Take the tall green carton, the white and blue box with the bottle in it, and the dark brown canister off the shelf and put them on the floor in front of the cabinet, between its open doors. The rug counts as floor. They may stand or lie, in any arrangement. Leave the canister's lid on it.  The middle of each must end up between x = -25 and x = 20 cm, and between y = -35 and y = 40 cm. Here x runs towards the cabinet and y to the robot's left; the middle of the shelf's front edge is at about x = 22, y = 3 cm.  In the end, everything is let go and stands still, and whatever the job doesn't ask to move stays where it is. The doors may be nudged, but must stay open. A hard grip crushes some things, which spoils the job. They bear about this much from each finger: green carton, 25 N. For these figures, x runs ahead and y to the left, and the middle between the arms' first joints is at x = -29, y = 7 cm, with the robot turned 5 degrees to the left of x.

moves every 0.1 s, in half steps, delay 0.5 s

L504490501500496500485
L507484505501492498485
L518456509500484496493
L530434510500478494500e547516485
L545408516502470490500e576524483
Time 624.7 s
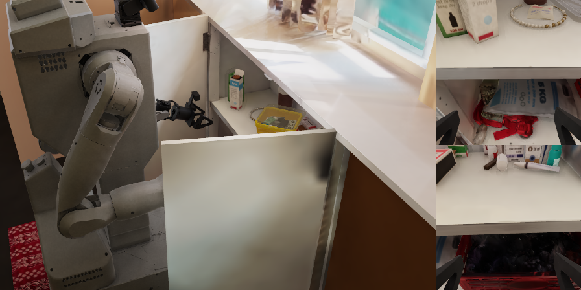C534 R541771584587536534536502407088e391759531 L492772698585540535538501408089e348758632

L555394520502466490500
L555396524504464491500
L560402518503468488500e614524494
L552426515501476492500e589520521
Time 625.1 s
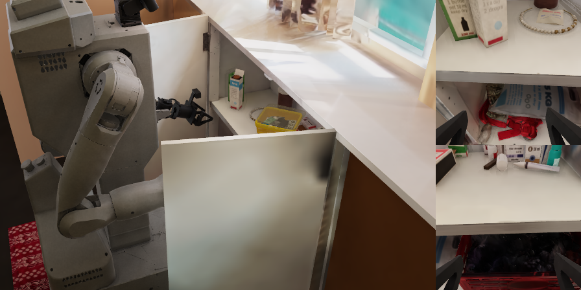C534 R541771584587536534536502407088e391759531 L493768700581540544547502412073e353759628

L542440519504482495500
L526464517503486497500
L523480503501492498500e525508534
L512498496e501508539
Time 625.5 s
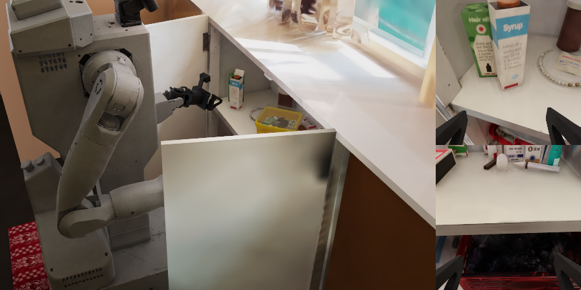C534 R541771584587536534536502407088e391759531 L503747705567534566570500428074e373764624

L507502503
L498502510
L502504501
L502504501
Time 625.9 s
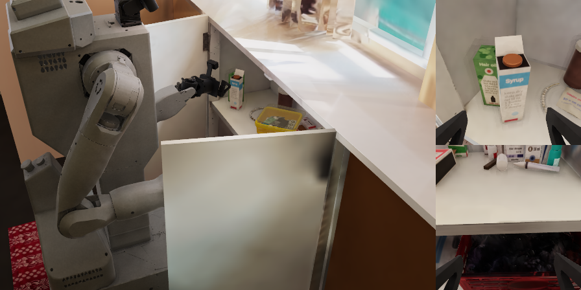C534 R541771584587536534536502407088e391759531 L508737708561530573577499436074e385766625

L503504499
hold
hold
hold
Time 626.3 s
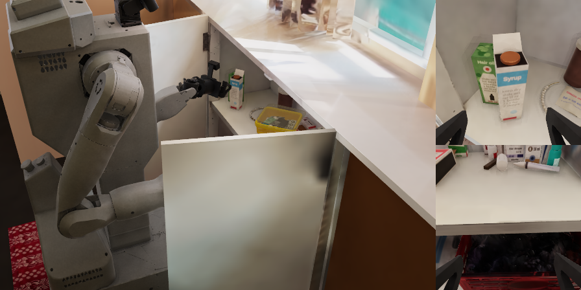C534 R541771584587536534536502407088e391759531 L509737708561531573577500436074e385766629

hold
L510502508497498501500
L517506516495496502500
L533512535489492506500e561506525
L547516549485488509500e588504529
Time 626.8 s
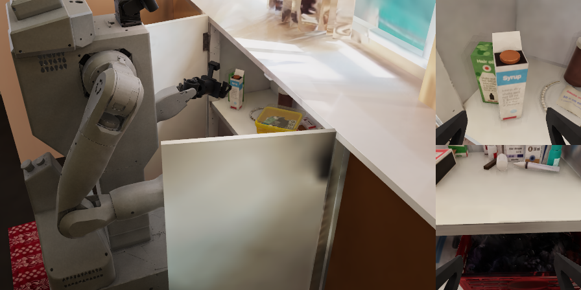C534 R541771584587536534536502407088e391759531 L509738708561531573577500436074e385766629

L552512558487488510500
L548508558490490509500
L540510540490494504495e563496525
L532510532492496503495
L519504527497498503490
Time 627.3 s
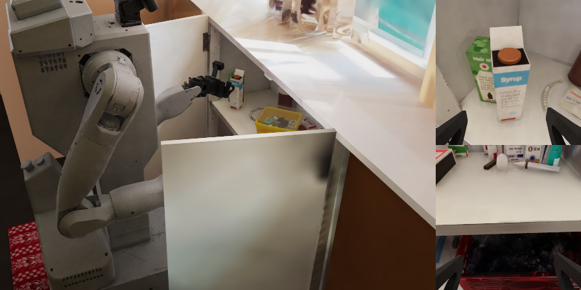C534 R541771584587536534536502407088e391759531 L513741711557538573579499439074e393767631

L506506522499500502490
L503502508500500500490
L501502503499500502490
L499502502499500502490
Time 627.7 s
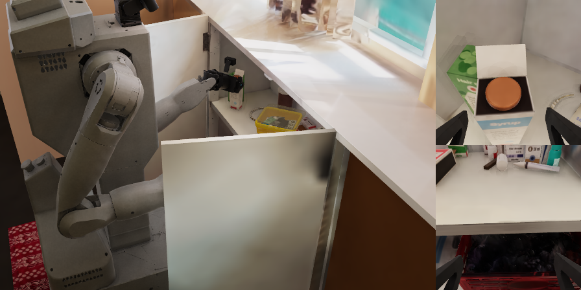C534 R541771584587536534536502407088e391759531 L523742721551545573583498444071e408766636

L497502501500500500490
L497504501500500500490
L497502501500500500490
L497500501500500500490
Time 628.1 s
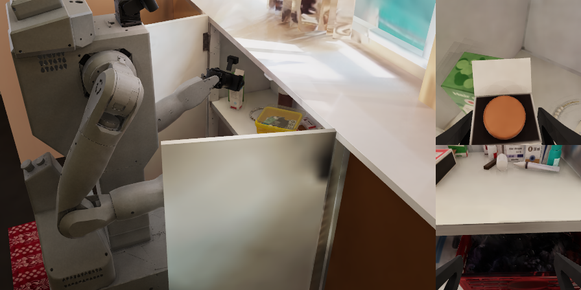C534 R541771584587536534536502407088e391759531 L524743725549547573583499445055e411766638

L499500502500500500490
L500500500500500500495
L500500500500500500495
L500500500500500500495
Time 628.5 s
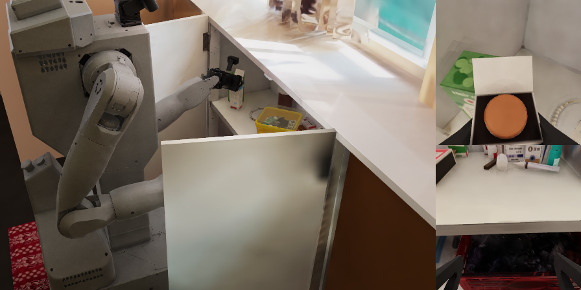C534 R541771584587536534536502407088e391759531 L524744725549547573583500444041e411766638

L500500500500500500505
hold
hold
L497488497
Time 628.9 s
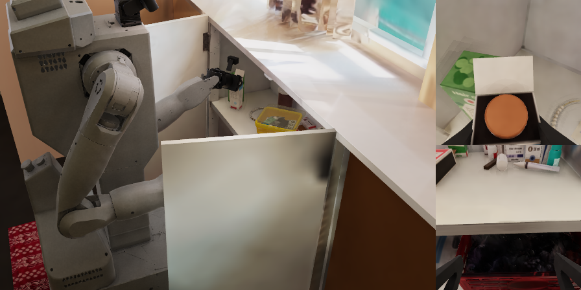C534 R541771584587536534536502407088e391759531 L524744725549547573583500444039e411766638

L493474495
L472456474503500497500
L450436454509498493500
L422442425513502490500
L406470408510510491500
L393502401506520496500e323500478
L385516395505530498500e290490497
L393542386503544499500e261474525
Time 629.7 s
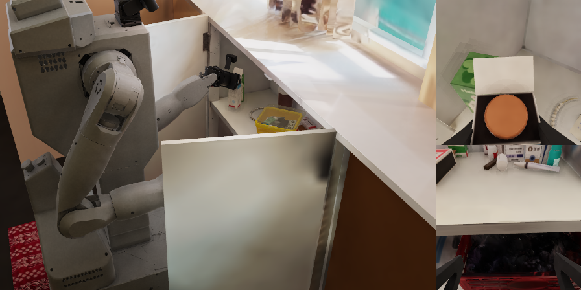C534 R541771584587536534536502407088e391759531 L521739722549546574583500444039e409766637

L396566372503554499500e238454550
L413596363502562501500e238438573
L423624355501568503500e243424592
L440650351499572502500e271418604
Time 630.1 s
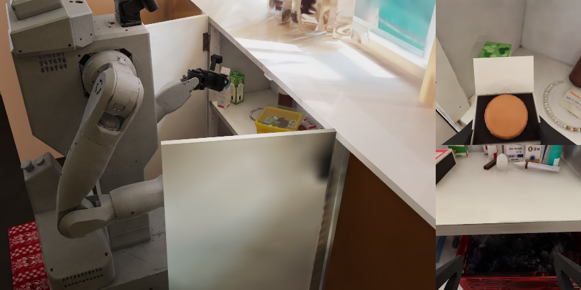C534 R541771584587536534536502407088e391759531 L507735708555541573580499440039e391767631

L455670350499572502500e307420610
L469686358499568504500e354432605
L480694367500564504500e404448595
L493688383502554505500e450470575
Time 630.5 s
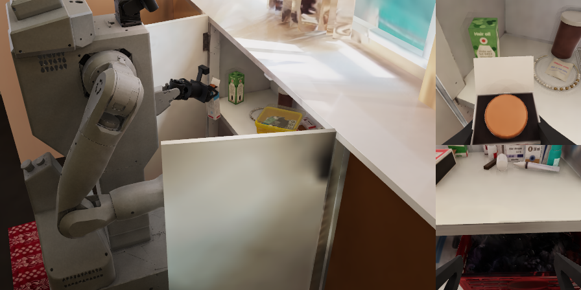C534 R541771584587536534536502407088e391759531 L498742696568539562567500426039e365764636

L507664408502540505500e494494552
L522630434503526503500
L538598438501522496500
L544596438501520496500
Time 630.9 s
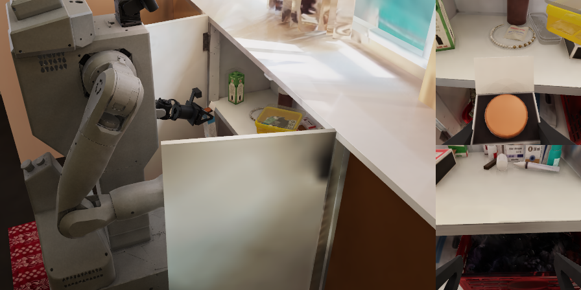C534 R541771584587536534536502407088e391759531 L494763676585538536540498408039e342756647

L541606435502518501500
L547606431501516503500
L553602428500516500500
L559600433501518498500
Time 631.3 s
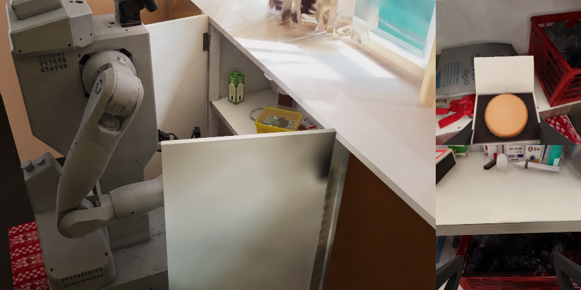C534 R541771584587536534536502407088e391759531 L495796657590543512514500401039e339754657

L562600437501518498500
L567600441501518498500e603530470
L573596441499520497500e614526468
L571598440499520497500
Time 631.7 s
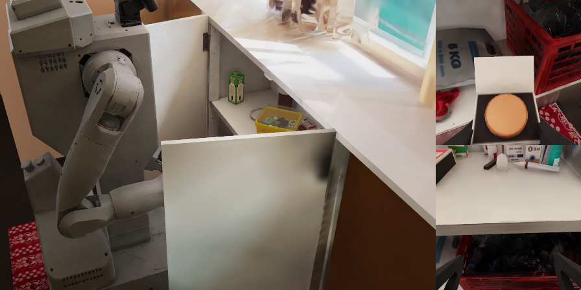C534 R541771584587536534536502407088e391759531 L502820643589545501501500400039e351760656

L567594447500518496500
L548556472501510496500
L540550482501508498500
L537558478500510496500
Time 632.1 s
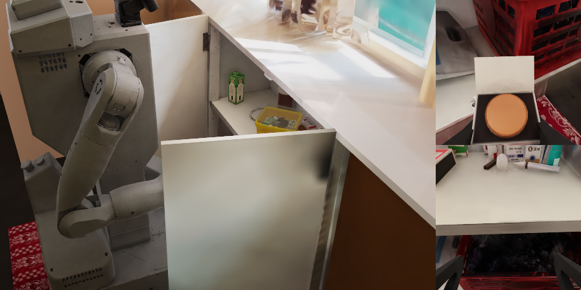C534 R541771584587536534536502407088e391759531 L511842631588546489488500401039e369766652

L524568484500508500500
L521542485
L520516487
L515506489
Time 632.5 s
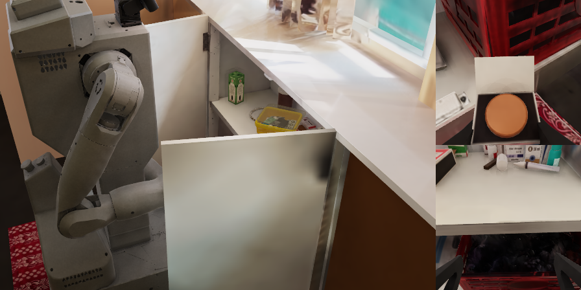C534 R541771584587536534536502407088e391759531 L521859623587545480478500402039e389768647

L507504492
L503500493
L500500494
L500500494
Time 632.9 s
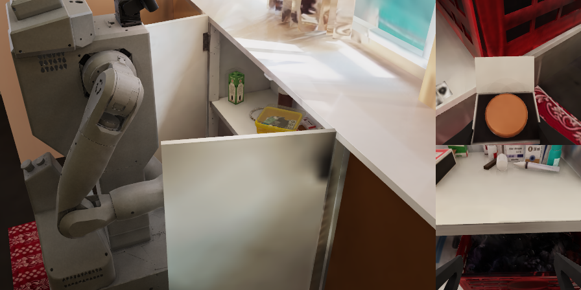C534 R541771584587536534536502407088e391759531 L523872622586545477474500403039e402768645

L500498494
L500500494
L500500494
L500500494
